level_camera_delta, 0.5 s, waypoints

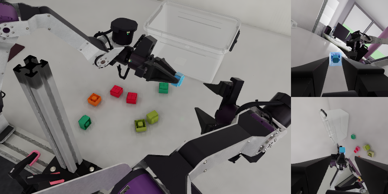R 139 531 444, -42 33 85, -25 85 -46, 67. L 79 559 537, 88 13 -46, -34 -49 -80, 31. Camera 735, 0 76 64, 100 0 0

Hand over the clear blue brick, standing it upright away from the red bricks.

R475520545500500499501 L512496484491498488469
